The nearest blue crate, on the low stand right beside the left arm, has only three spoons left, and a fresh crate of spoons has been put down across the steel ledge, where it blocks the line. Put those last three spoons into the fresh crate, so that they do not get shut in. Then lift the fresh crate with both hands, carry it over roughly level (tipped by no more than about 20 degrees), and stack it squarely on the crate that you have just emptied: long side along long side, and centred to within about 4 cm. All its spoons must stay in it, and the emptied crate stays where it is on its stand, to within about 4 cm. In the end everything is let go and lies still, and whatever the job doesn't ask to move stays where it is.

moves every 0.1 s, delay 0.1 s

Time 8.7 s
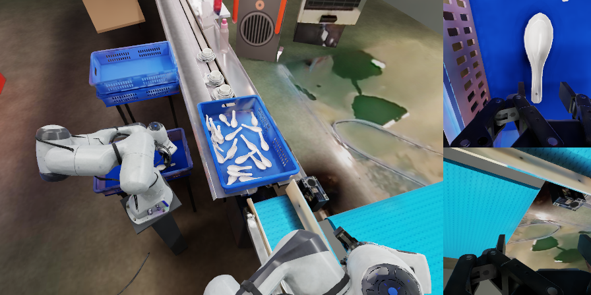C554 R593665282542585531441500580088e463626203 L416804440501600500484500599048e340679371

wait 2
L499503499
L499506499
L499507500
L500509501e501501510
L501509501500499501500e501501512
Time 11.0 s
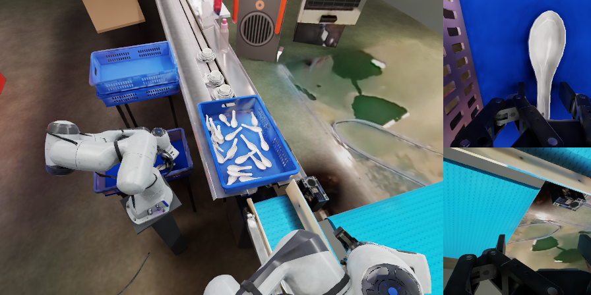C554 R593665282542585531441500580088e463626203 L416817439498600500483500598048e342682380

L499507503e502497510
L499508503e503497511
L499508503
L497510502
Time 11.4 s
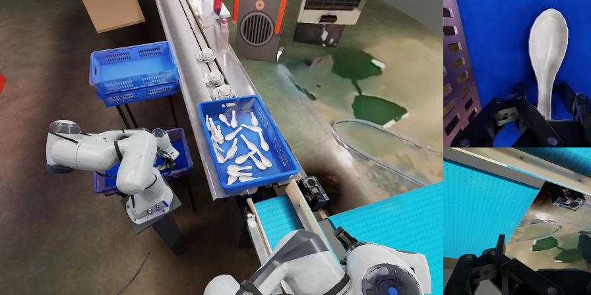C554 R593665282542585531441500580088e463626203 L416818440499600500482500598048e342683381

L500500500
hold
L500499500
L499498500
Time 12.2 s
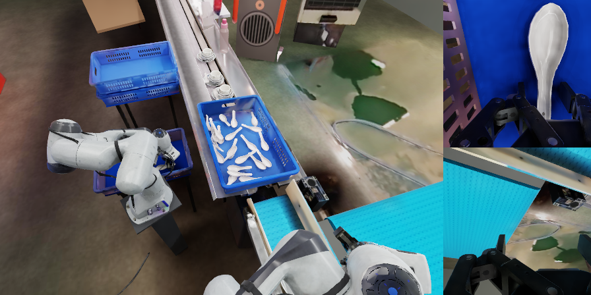C554 R593665282542585531441500580088e463626203 L417818440499600500482499598048e342683382

L496495499500500500460e499493498
L495497496499500500468
L495498494499500500484
L495498494499500500487
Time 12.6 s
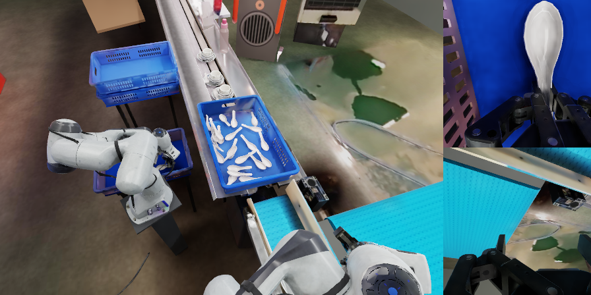C554 R593665282542585531441500580088e463626203 L418817441499600502482498598013e342683382

L495498494499500500487
L495498494499500500487
L495498494
L495498494
L495484494
L495471494
L495448495
L495426496
L497412497
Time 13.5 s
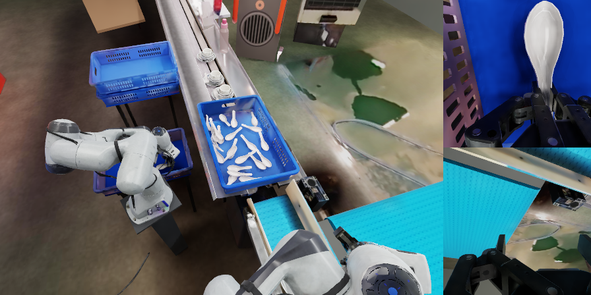C554 R593665282542585531441500580088e463626203 L419812441502600502480499598013e342679380

L494430493498503504490
L497432490498503505490
L507432492497503504490
L515425499497503503490
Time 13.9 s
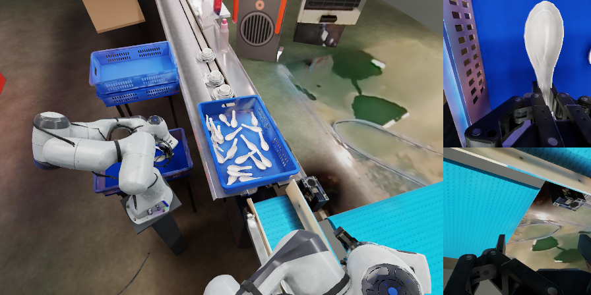C554 R593665282542585531441500580088e463626203 L420792443502600503479498598013e342665376

L519421503497503503490
L520422503498504504490
L521424503498504504490
L521425503498504503490
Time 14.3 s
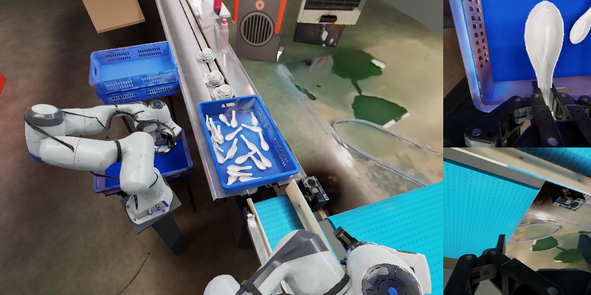C554 R593665282542585531441500580088e463626203 L428767448501600502479499598013e345653375

L525427504498503502490
L528429505498503502490
L535433506498503502490
L541436509498503502490
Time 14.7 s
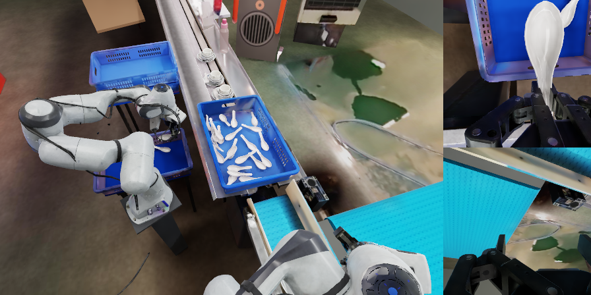C554 R593665282542585531441500580088e463626203 L437746450500600501480499598013e349646377

L550441512498502501490
L559444514e531470548
L559454513e535469549
L555462511498501503490
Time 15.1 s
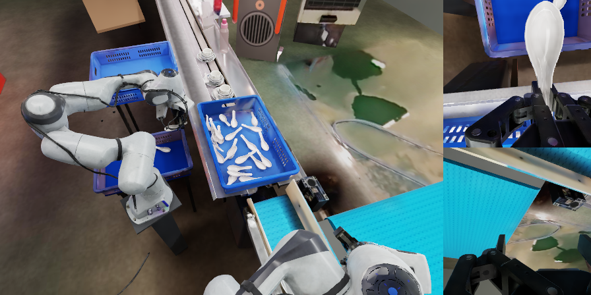C554 R593665282542585531441500580088e463626203 L449732453502600501481500598013e352642383

L550469510499500504490
L537476507499500503490
L537479506499500503490
L540480504
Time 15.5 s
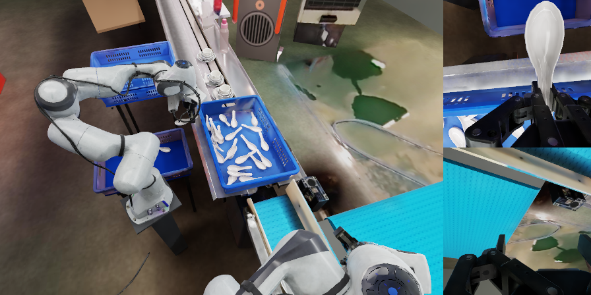C554 R593665282542585531441500580088e463626203 L463724456501600501482499598013e361636396

L547479504
L541482503
L544484504
L546487504
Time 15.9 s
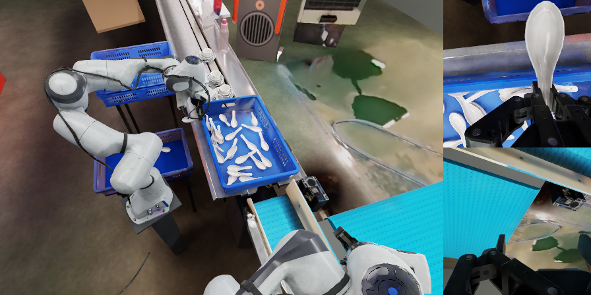C554 R593665282542585531441500580088e463626203 L474721457500600501482499598013e369633404

L551488505
L544489504
L547490504
L550490504
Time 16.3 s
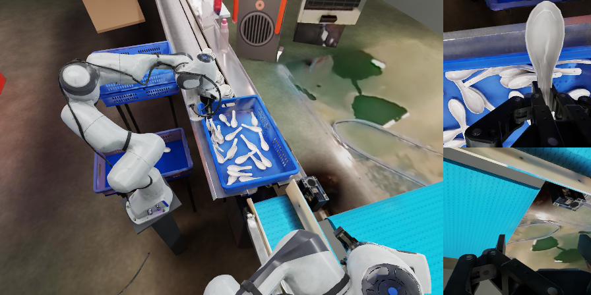C554 R593665282542585531441500580088e463626203 L484720459499600500483500598013e377631411

L555491504
L547491503e545481512
L549490502e547482511
L550489503
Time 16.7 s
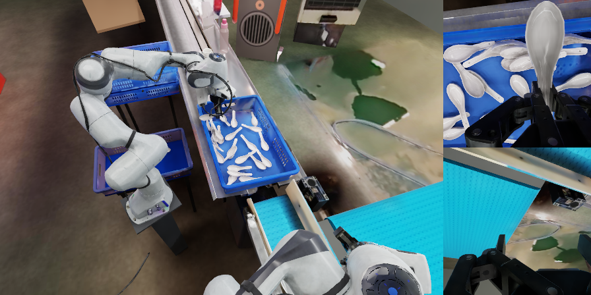C554 R593665282542585531441500580088e463626203 L497721460499600499483500598013e389629418

L555488504
L547488503
L550489502
L552489502
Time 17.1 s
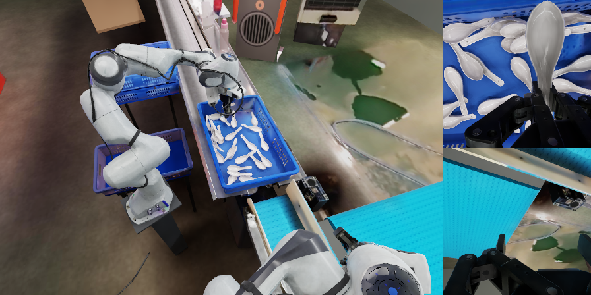C554 R593665282542585531441500580088e463626203 L508721461498600500483500598013e400628422

L556489502
L548488501
L549492500499499498490
L549496500
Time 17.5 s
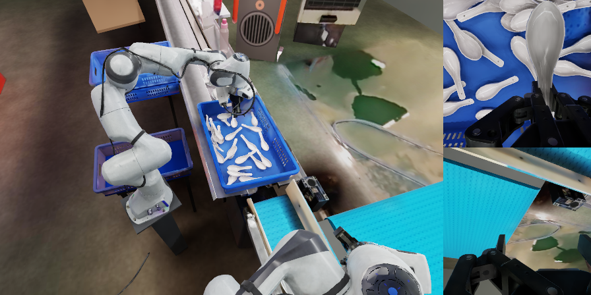C554 R593665282542585531441500580088e463626203 L520722463498600500483499598013e411629426

L553500500
L547498498
L546505497498499498490
L545513496497499497490
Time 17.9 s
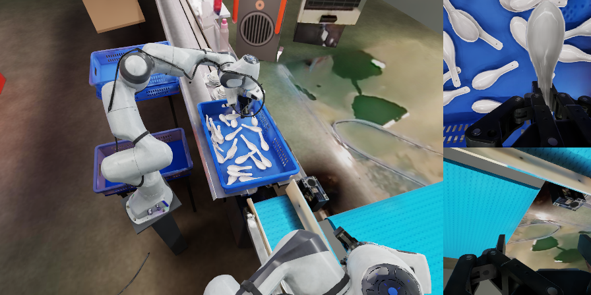C554 R593665282542585531441500580088e463626203 L530726464496600501482498598013e421631428

L546521497497499496490
L541517497497500496490
L539524496497500495490
L536529498498500495490
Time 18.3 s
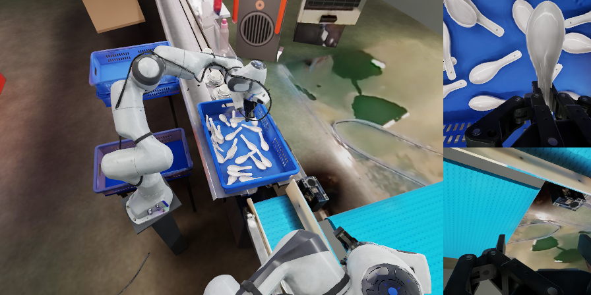C554 R593665282542585531441500580088e463626203 L536733464495600500482499598013e429635430

L535535499498500495490
L531525498498500495490
L531526498498500495490
L530524499499500495490
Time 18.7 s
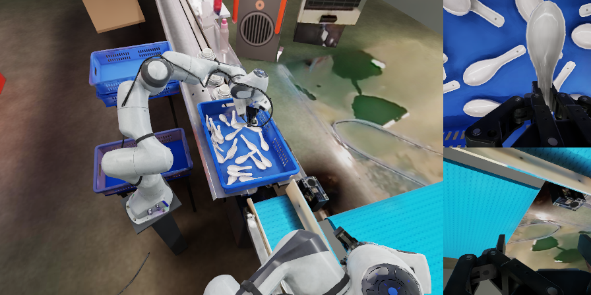C554 R593665282542585531441500580088e463626203 L539745464495600499482500598013e433641433

L528523500500500495490
L527514500500499495490
L525511499499499495490
L523508500500500495490
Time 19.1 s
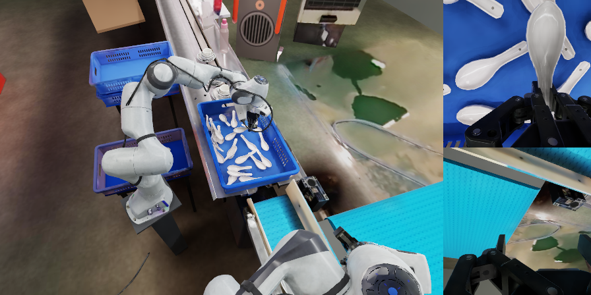C554 R593665282542585531441500580088e463626203 L541752463495600499482500598013e435645435

L522507501500500495490
L522507500500500495490
L522505500500500495490
L522503500500499495490
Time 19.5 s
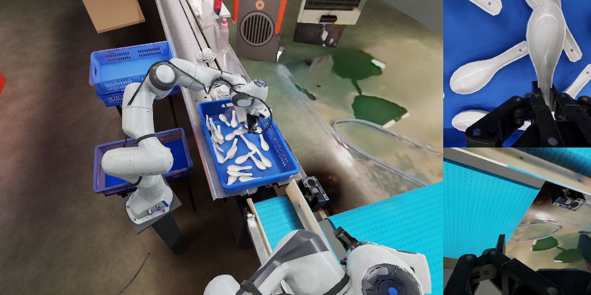C554 R593665282542585531441500580088e463626203 L541757463495600498482501598013e436647436

L522502500500499495490
L522502500501499495490
L522502500501500495490
L522500500500500496490
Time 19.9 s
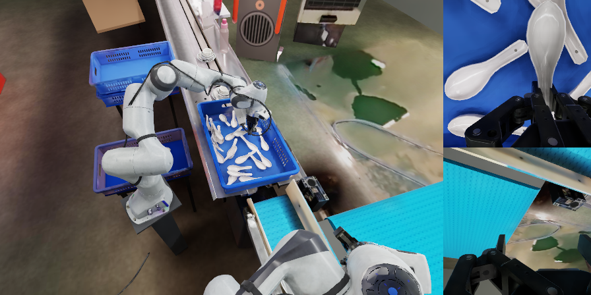C554 R593665282542585531441500580088e463626203 L541760464496600498482501598013e436649437

L522497499500500496490
L522494500500500496490
L521493501501500496490
L520493501501500496525
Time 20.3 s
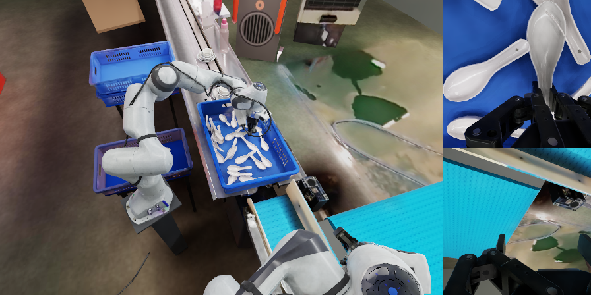C554 R593665282542585531441500580088e463626203 L541761463496600498482501598013e437650437

L520493501501500496525
L520493501500500496525
L520493501500500496515
L520493500500500496500
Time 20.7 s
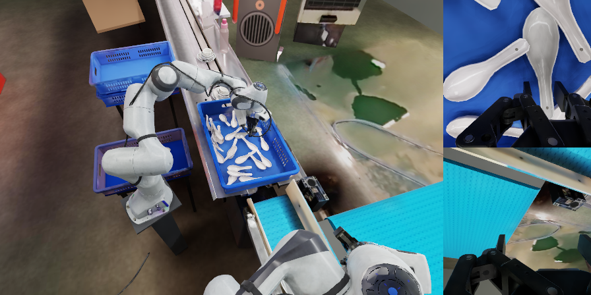C554 R593665282542585531441500580088e463626203 L541761463496600498482501598036e437650437

L520493500500500496500
L520493500500500496500
L520493500500500496500
L520493500500500496500
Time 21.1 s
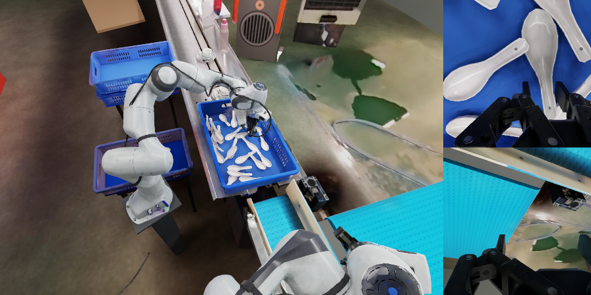C554 R593665282542585531441500580088e463626203 L542761464496600499482501598037e437650437

L518494499500500496500
L513496499500500497500
L507498499
L504499499
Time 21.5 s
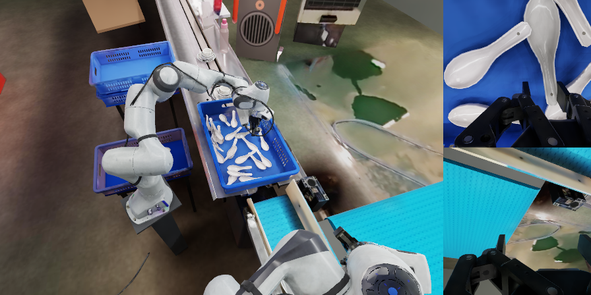C554 R593665282542585531441500580088e463626203 L546760464498600499482501598037e439651437

L503499499
L502499499
L501498499
L501498500
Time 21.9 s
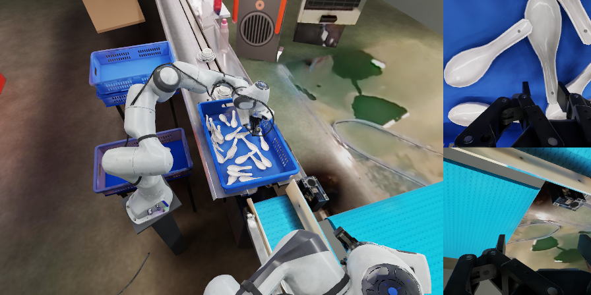C554 R593665282542585531441500580088e463626203 L547759464499600499482501598037e438651437

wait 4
L500486499
L500473500
L495455501
L487441502500501501500
L475431503500503502500
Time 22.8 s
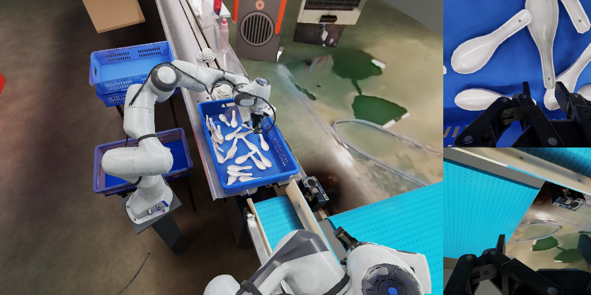C554 R593665282542585531441500580088e463626203 L549750465503600499481501598037e436649437

L465425502499505504500
L449430501499507505500
L437437500500508505500
L432457497500508505500
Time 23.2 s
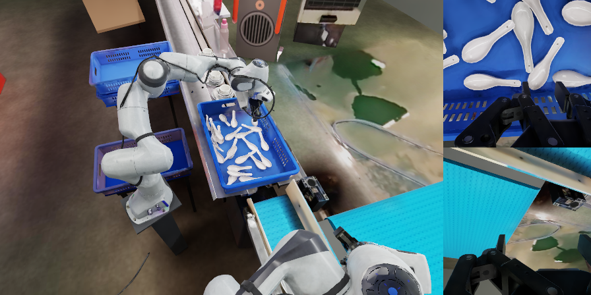C554 R593665282542585531441500580088e463626203 L542728470504600500483501599037e426641434

L431475494499507505500
L434489490498507506500
L450498486497506506500
L452502485497506505500
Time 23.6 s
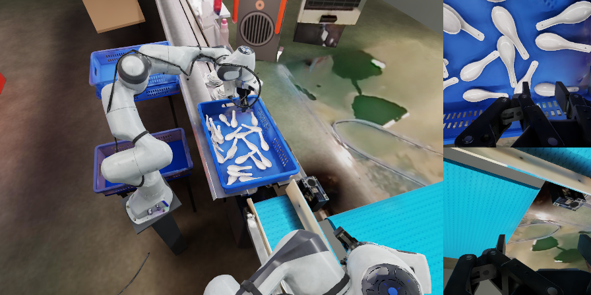C554 R593665282542585531441500580088e463626203 L527720474504600501486499599037e414635431

L451504486497506505500
L446504488498506505500
L453504487498505505500
L451505488498506505500
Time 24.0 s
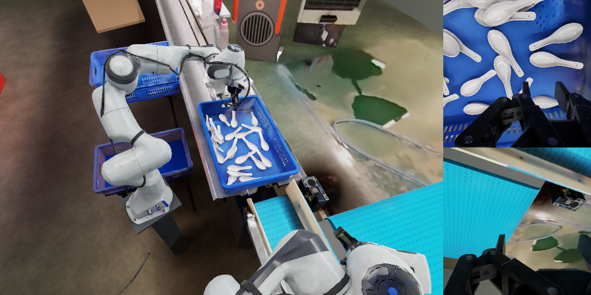C554 R593665282542585531441500580088e463626203 L516719476504600501489500599037e405634428

L450507488498506505500
L447507489498506505500
L455508488498506505500
L454508489498506505500
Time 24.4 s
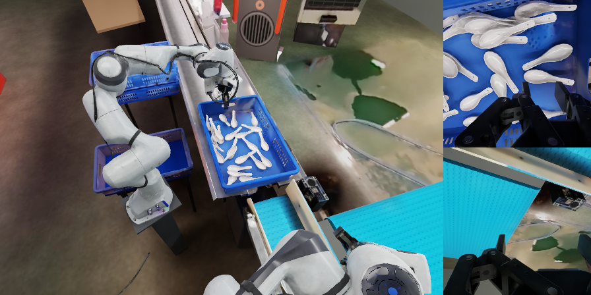C554 R593665282542585531441500580088e463626203 L502718479504600500491500600037e394633424

L453509489498506505500
L449510489498506505500
L457510488498506505500
L455510488498506505495
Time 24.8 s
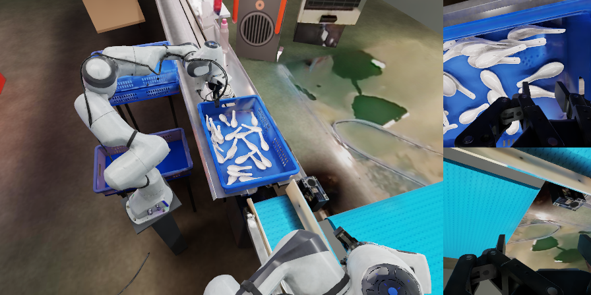C554 R593665282542585531441500580088e463626203 L492718481504600501493500600037e387632420

L454511488498507505495
L451511489498507505495
L459512488498506505500
L457514488497507504500
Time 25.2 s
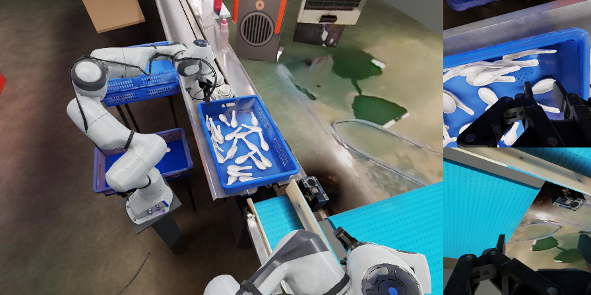C554 R593665282542585531441500580088e463626203 L479717483503600501495499600032e380632414

L456516487497507504500
L452517488497508504500
L462516486497507504500
L462518484496507503500
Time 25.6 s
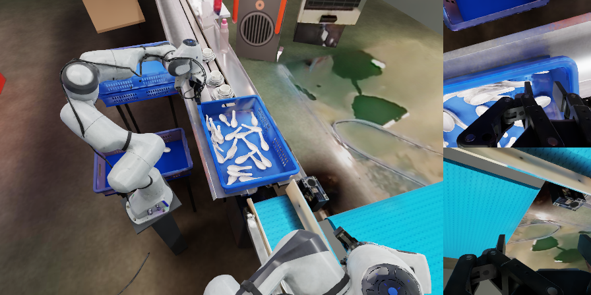C554 R593665282542585531441500580088e463626203 L465718486502600502498498600032e374631408

L462521483496507502500
L458524483496507502500
L467523482496507501500
L467526480495507500500
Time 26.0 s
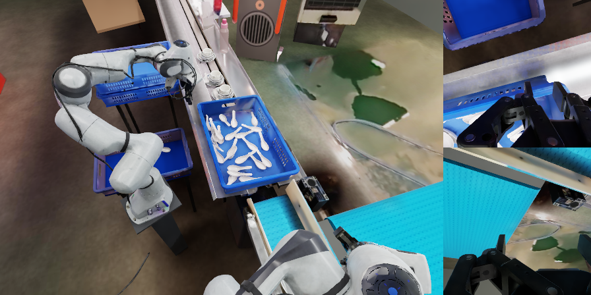C554 R593665282542585531441500580088e463626203 L452720488499600503499497600032e369632403

L468530480495507500500
L464534480495508500500
L473531479495507499500
L474535478495507499500
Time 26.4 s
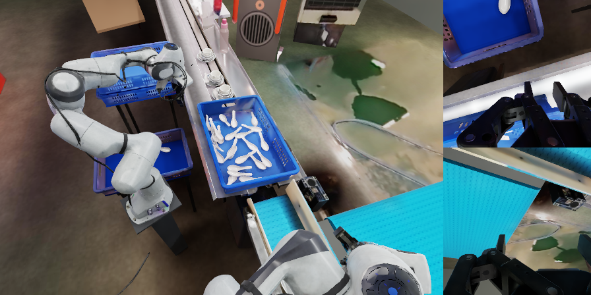C554 R593665282542585531441500580088e463626203 L441725488498600503502498600032e364634398

L475538478496507498500
L473543477496508499500
L480537477496507498500
L482540476495507498500
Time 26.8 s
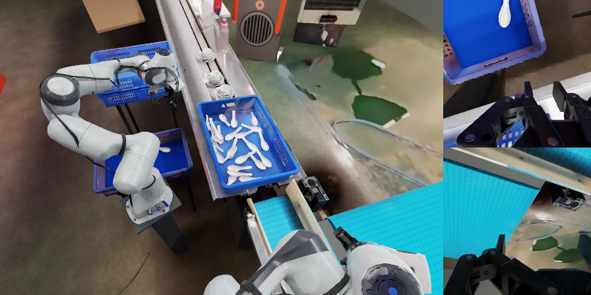C554 R593665282542585531441500580088e463626203 L431732487498600503504498600032e359637394

L481542475496507498500
L479547474496508498500
L485541474496507498500
L487543472495507497500
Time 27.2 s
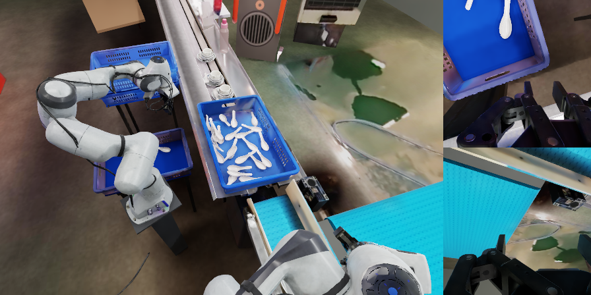C554 R593665282542585531441500580088e463626203 L424740486497600503507497600032e357639392

L487545472495507498500
L485550471496507498500
L490543472496506498500
L491544471496506497500
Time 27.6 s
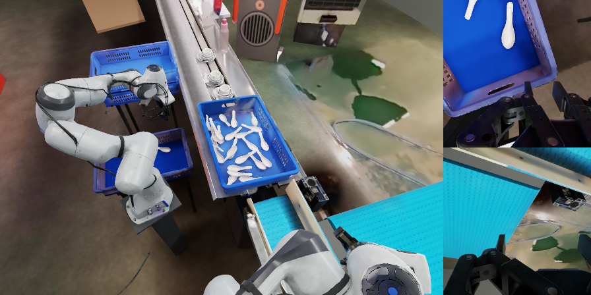C554 R593665282542585531441500580088e463626203 L417750484497600503510498600032e354643390

L491545470496507497500
L488550469496507498500
L492542470495506498500
L493543469495506497495
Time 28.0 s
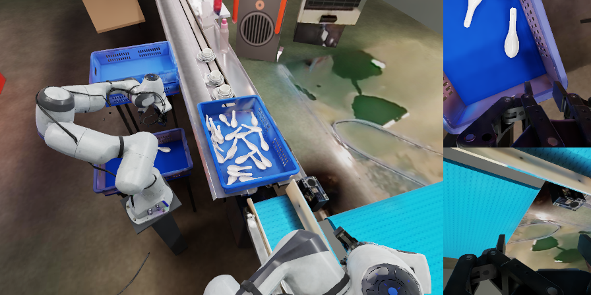C554 R593665282542585531441500580088e463626203 L412762480497600502512498599032e351647389

L491544470496506497495
L488549469496506498495
L492542471496506498500
L492543471496506497500
